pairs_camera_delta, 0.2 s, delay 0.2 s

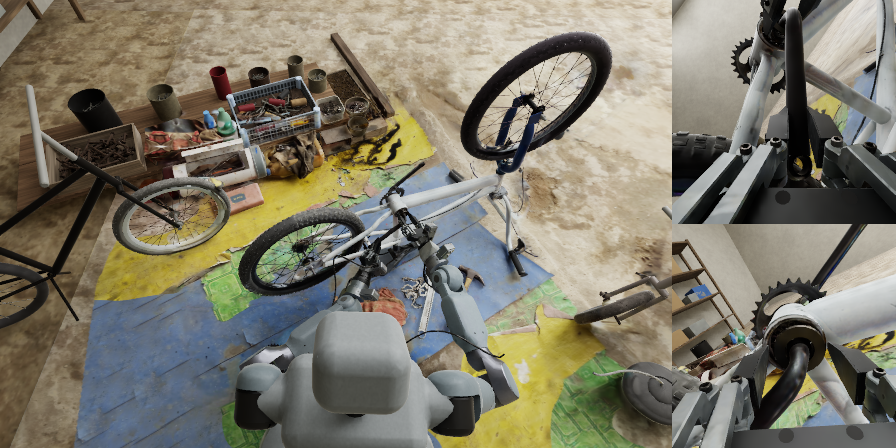R 260 -34 1423, -42 -75 51, 84 -10 54, 53. L 164 66 1434, 41 -81 42, 57 59 58, 15. Camera 1635, 0 -52 -85

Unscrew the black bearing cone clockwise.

R: position x=+0 y=+0 z=+0 grip=-18 | L: position x=+0 y=+0 z=+0 rotation rx=+0.0 ry=+0.1 rz=+0.0 grip=-15
